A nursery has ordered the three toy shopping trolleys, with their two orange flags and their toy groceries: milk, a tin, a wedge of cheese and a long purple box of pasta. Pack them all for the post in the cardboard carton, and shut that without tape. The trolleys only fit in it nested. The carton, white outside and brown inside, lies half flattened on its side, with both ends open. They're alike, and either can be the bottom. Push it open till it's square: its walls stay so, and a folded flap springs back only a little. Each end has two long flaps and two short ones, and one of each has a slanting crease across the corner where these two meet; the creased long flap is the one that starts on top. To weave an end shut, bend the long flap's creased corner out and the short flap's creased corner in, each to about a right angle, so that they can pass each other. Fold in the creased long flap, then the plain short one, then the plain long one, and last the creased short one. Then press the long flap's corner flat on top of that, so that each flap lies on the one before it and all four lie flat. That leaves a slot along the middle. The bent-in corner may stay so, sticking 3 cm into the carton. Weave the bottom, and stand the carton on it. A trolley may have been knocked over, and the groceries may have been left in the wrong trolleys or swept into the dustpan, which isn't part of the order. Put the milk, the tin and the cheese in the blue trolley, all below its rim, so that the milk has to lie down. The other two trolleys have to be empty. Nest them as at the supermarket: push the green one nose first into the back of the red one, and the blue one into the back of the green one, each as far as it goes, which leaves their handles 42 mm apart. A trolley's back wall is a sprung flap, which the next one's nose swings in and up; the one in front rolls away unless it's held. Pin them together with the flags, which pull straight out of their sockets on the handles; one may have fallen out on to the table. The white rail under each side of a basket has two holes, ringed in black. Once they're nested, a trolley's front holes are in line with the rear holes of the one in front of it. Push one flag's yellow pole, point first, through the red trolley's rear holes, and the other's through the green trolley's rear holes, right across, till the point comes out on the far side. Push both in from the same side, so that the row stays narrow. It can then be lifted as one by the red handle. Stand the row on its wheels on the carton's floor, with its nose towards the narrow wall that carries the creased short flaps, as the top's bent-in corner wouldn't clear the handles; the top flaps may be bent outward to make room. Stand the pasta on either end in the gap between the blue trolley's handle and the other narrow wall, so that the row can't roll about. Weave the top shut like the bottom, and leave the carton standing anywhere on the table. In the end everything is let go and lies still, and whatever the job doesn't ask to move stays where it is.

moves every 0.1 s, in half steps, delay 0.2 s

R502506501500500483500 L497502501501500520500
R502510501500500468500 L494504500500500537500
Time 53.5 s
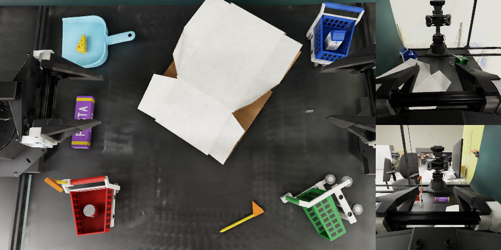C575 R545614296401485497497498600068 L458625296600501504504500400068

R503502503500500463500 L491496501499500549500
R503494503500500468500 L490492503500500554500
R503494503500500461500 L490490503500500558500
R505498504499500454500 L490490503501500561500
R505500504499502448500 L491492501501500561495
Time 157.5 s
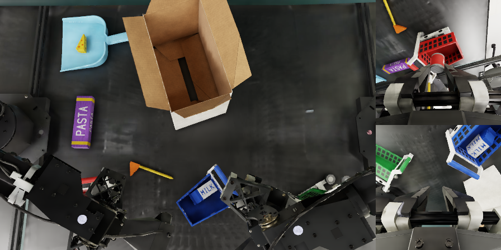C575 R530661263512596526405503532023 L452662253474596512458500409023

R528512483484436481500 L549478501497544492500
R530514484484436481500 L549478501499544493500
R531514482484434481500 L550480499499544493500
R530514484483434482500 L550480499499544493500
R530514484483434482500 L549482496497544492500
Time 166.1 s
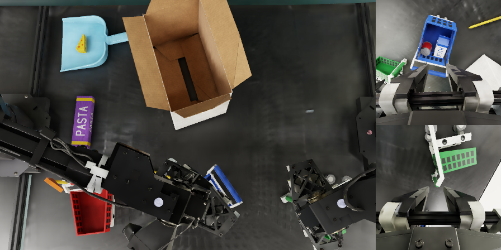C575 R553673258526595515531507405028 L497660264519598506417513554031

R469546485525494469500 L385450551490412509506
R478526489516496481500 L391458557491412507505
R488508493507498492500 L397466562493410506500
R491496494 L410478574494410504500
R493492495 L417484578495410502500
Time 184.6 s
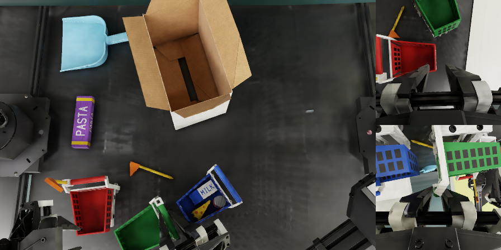C575 R483668251451551570414484451011 L440668239549587510514503401029

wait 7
R502506501503500499490
R505510504
R505510504504500500490
R506514502
R504516500504500500490
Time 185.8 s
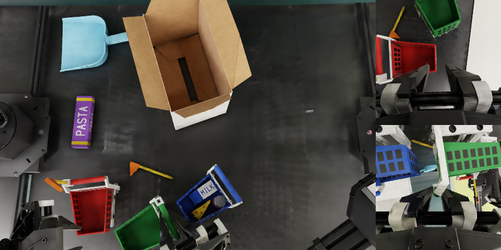C575 R483668252451551571414486451011 L440669239549587510514504401029

R503516499
R503520497
R503526497
R503528499
R503530499
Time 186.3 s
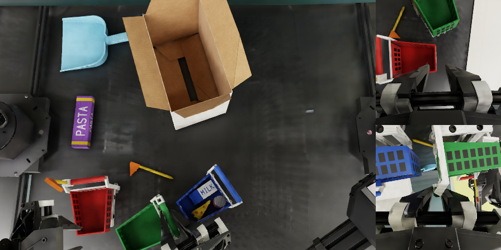C575 R484668252451549571414486451011 L440669239549587510514504401029

R503534499
R503536499
R503536497
R504532500
R504528500
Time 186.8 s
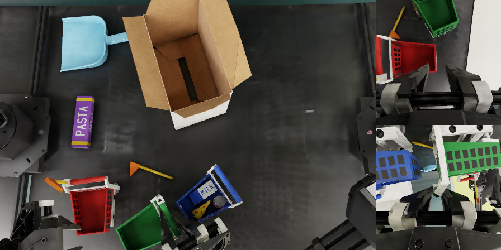C575 R483670252450549571414485451011 L440669239549587510514504401029

R504526500
R503524499
R503524497
R500500500500500500490
R500500500
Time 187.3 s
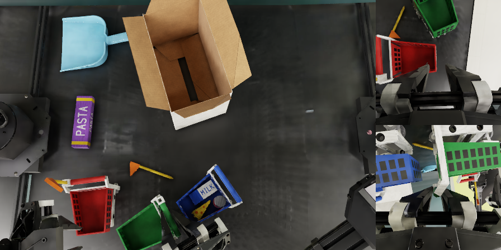C575 R483671252450548572415485450011 L440669239549587510514504401029

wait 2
R502502501 L507512503
R503502499 L515526506
L513522505
R503504499 L511526509
R503504499499502497490 L511528511
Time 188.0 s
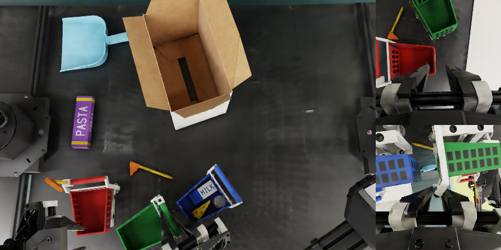C575 R483671252450548572415485450011 L442670239549587509514503401029

R503504499 L512530513
R503502499 L506522511
R501504496 L504520510
R501504496 L504520510
R501504496 L506520513
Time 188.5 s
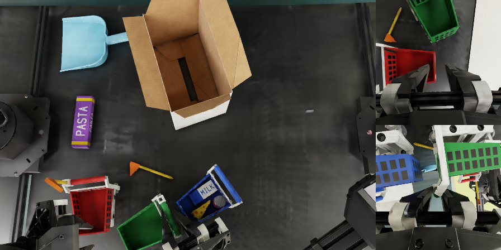C575 R484671252451549572414485451011 L444674239549587510514503401029

R501502496 L506522511
R501502496 L506522513
R501504496 L502518512
R501504496 L498512510
R501504496 L497508507
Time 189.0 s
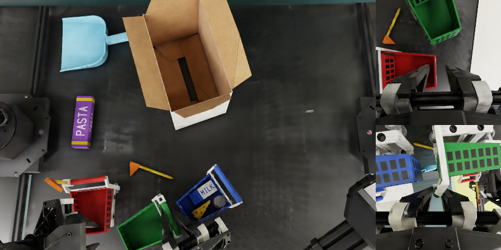C575 R484671253451549572414485451011 L446677240549586510514503401029

R501502496 L496508509501498503484
R501504496 L496508509501498503484
R501504496 L497506507501500503491
R501504496 L499504504
R501504496
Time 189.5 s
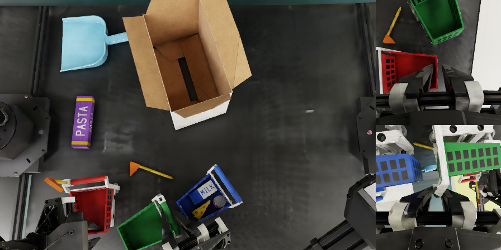C575 R484671253451549572414485451011 L446678241549587510515503401014

R501502496
R501504496
R501504496 L500500500500500500486
R501504496 L500500500500500500486
R501502496
R501504496
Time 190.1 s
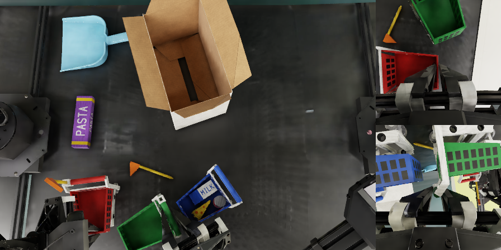C575 R484671253451549572414485451011 L446678241548587510515503401002

R501504496
R501504496
R501504496
R501504496
R501504496
R501504496
R501504496
R501504496
R501504496
R501504496
R501504496 L496480499500504500498
R501504496 L490460498500508500498
R501504496 L475462492499520497498
R501502496 L465470486497532497498
R501504496 L453486483496542499498
R501504496 L451490482496544499498
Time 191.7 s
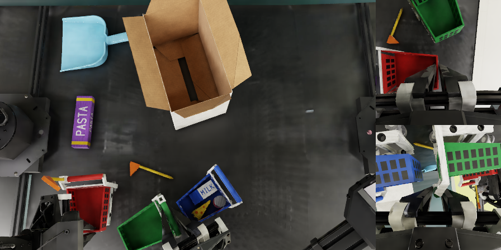C575 R484671253451549572414485451011 L443674241549587507505505400002

R501504496 L451494482498544499498
R501504496 L452496481498544499498
R501502496 L458498476497546501498
R501504496 L464498472497544501498
R501504496 L472498467497544501498
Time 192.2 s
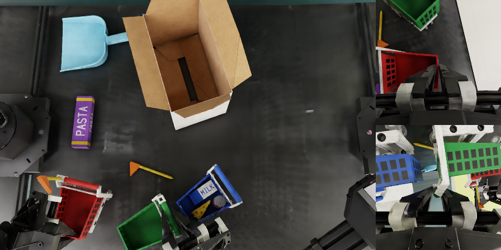C575 R484671253451549572414485451011 L433674239548587491471505404002

R501502496 L477498465496544500498
R501504496 L486498460496544500498
R501504496 L494496457496542500498
R501504496 L504496452496540500498
R501504496 L514494450494536500498
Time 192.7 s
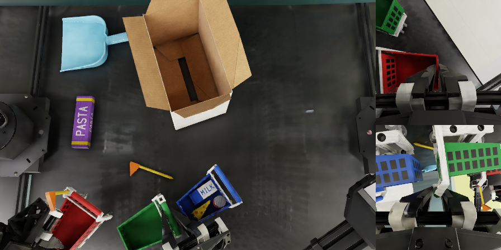C575 R484671253451549572414485451011 L428675233541588475440505420002

R501504496 L515490458492522499498
R501504496 L515488458492518499498
R501502496 L515488458494520498498
R501504496 L515490458494520498498
R501504496 L513488468494512500498
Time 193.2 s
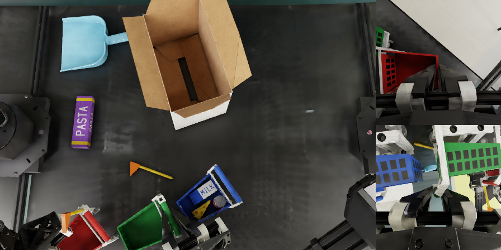C575 R484671253451549572414485451011 L429676226534588467423505436002

R501504496 L509488471494510500498
R501504496 L512486470494510500498
R501504496 L513486468494512500498
R501504496 L513486468494512500498
R501504496 L513486468494512498498
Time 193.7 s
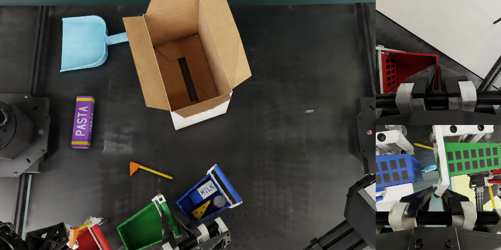C575 R484671253451549572414485451011 L431677223529588463416505446003

R501504496 L510486474494508498498
R501504496 L510486480493504497498
R501504496 L509486484493500497498
R501504496 L509486484494498498498
R501504496 L507488488
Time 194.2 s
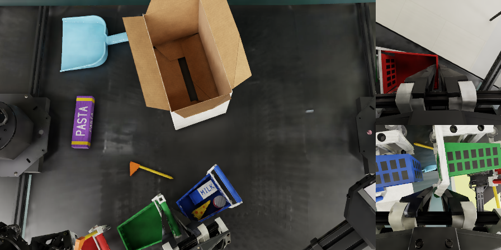C575 R484671253451549572414485451011 L431677221527588461414504450003

R501504496 L507488488
R501504496 L504488489
R501504496 L504492491
R501504496 L502496494
R501504496
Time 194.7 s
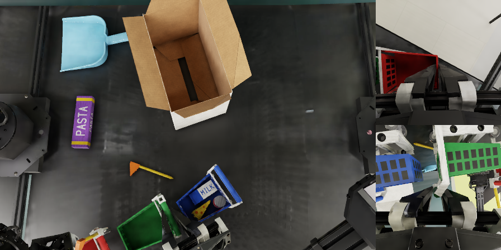C575 R484671253451549572414485451011 L432676220528587460414504449003

R501504496
R501502496
R501504496
R501504496 L502500505497504501498
R501504496 L504502510497506501498
R501502496 L507504516
R501504496 L506506517499502504498
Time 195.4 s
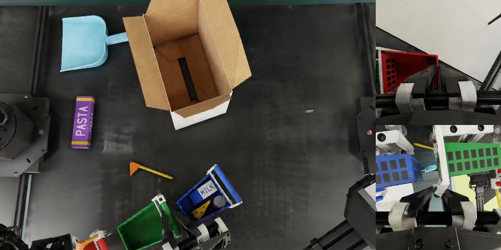C575 R484671253451549572414485451011 L433675219527586458413503451003

R501504496 L503508520499504504498
R501502496 L501508520
R501502496 L498510514
R501502496 L494514510
R501504496 L494516510
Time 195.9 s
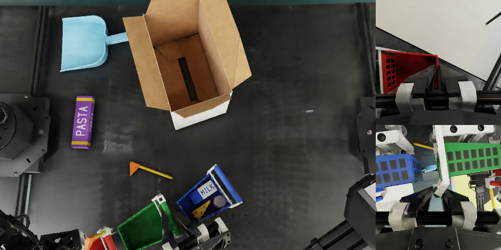C575 R484671253451549572414485451011 L435675221526586456412502452003

R501504496 L494520510
R501504496 L494522510
R501504496 L494524510
R501504496 L494524510
R501502496 L494524510
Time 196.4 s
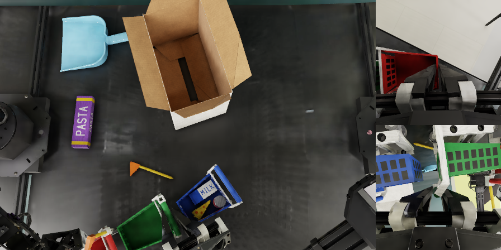C575 R484671253451549572414485451011 L435677220526585455412502452003

R501504496 L500500500500500500498
R501504496 L500500500
R501502496
R501504496
R501504496 L499500513502504501498
R501504496 L500502526504506500498
R501502496 L509502532504506500498
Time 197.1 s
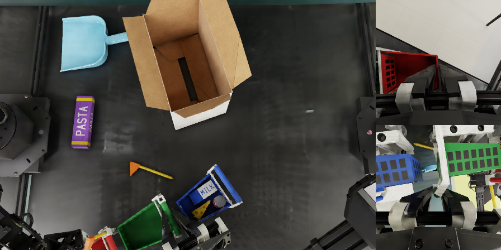C575 R484671253451549572414485451011 L435678220526585455412502453003

R501504496 L515502532
R501504496 L524502531
R501504496 L531502530
R501502496 L537502530
R501504496 L543502526
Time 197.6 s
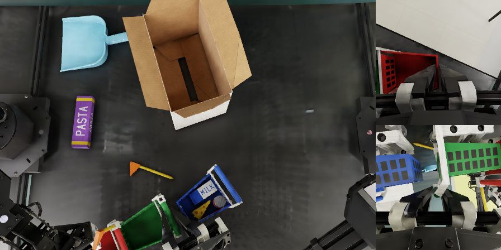C575 R484671253451549572414485451011 L440678226525586456410504456003

R500502496 L542502524
R500504496 L539500522
R500502496 L524500514
R500502496 L519502512
R501502496 L517502511
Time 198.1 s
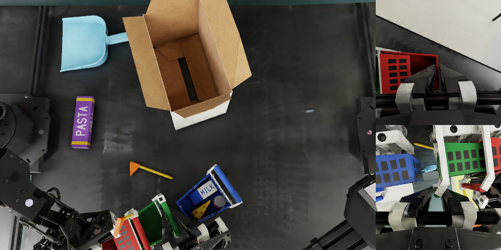C575 R484671253451549572414486452011 L448678230526586456411503455003

R500502496 L517502511
R501502496 L511502509
L510500506
L512500507
L516500509
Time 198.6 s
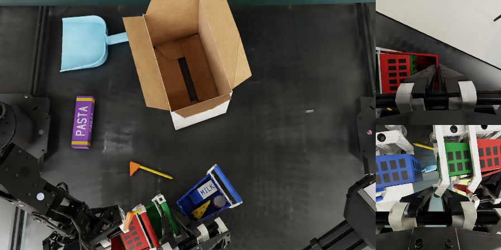C575 R484671252451549572414486452011 L451678232525586456411503455003

L518500509
R500502496 L516500509501500498514
R500502496 L513500510501500498506
R500502496 L511500511501500498506
R500502496 L505502509
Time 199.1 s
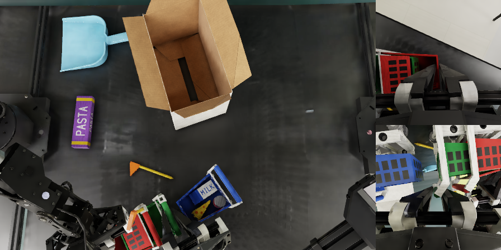C575 R484671253452549573414486452011 L453678232525586456410503456010

R500502496 L507502509500498500508
R500502496 L506502507500498500506
R500502496 L504502506
R500502496
R500502496
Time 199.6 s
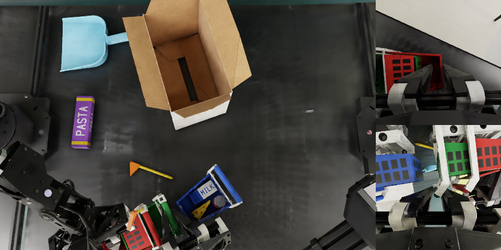C575 R484671253452549573414486452011 L454678233525586455410503456017

R500502496
R500502496
R500502496
R500502496
R500502496
R500502496
R500502496
R498502495 L494468519500498500500
R498502495 L489434539498494499500
R500502496 L495438556494482493500
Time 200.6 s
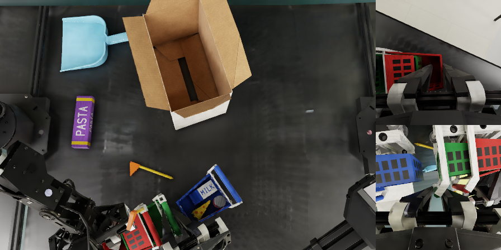C575 R484671253452549573413486452011 L454677234524586456410502456018

R497500497 L500462565492474488500
R496500499 L506492571490466487506
R495498496 L512508578489460485506
R493498495502494501490 L518516585489456485506
R491498494502494501490 L523522593491452485500
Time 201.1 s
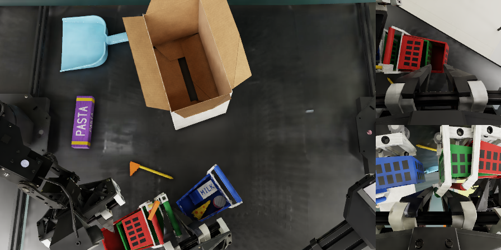C575 R485672253454550573412486454011 L453669244537581455419504441025

R495498496 L517520587490454487500
L499518560487464488500
L497516546489470491507
L497514540488472493507
L494514530489478496507
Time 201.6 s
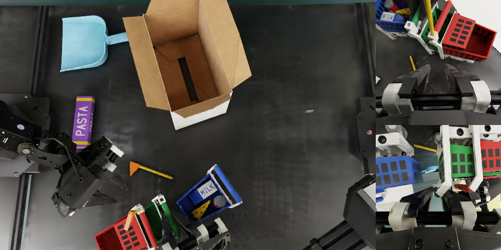C575 R484672252451550572414486451011 L458673264560572466443508418029

L493514523490480498500
L490514515489482500505
L490514509489486500500
L489516506488488502506
L489518506488488502500
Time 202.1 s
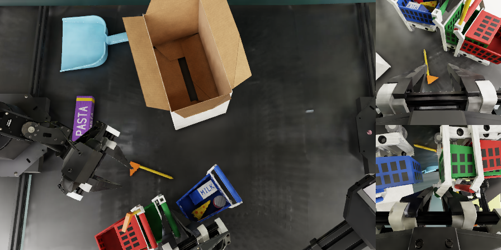C575 R484672252451550572414486451011 L460675271568568473456509411039

L489524506488488502505
L489528506488490502500
L491532505488488502500
L493538508491490501500
L492552503494492500500
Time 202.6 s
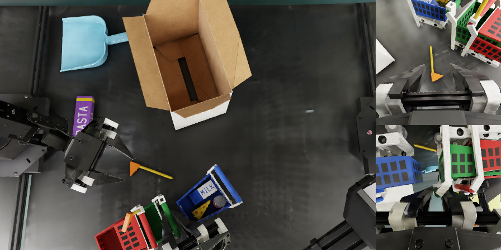C575 R484672252451550572414486451011 L460679276572565477465506407045

L493556501494492500500
L492548499496494500500
L490542494
L489538491
L487534488
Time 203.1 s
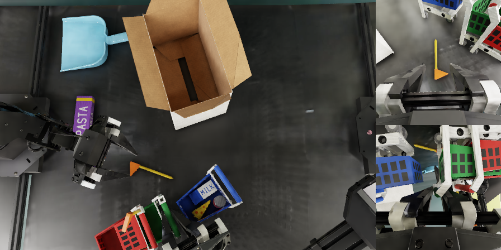C575 R484672252451550572414486451011 L461688278574565480470505405045

L486530488
L486524488
L486522488
L486522488
L486522488
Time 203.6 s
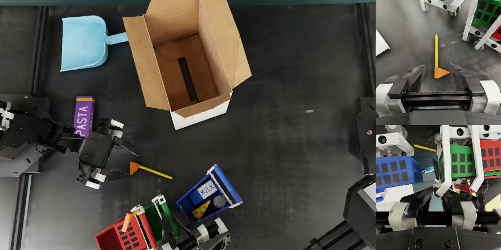C575 R484672252451550572414486451011 L461693278574564480471505405045

L486518488
L486512488
L486506488
L485504490
L485504490
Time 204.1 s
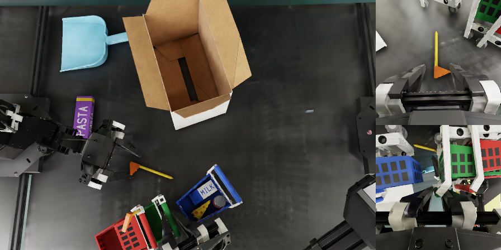C575 R484672252451550572414486451011 L461695278574564480471505404045

L489502489
L493502491
L494502493
L497502497
hold
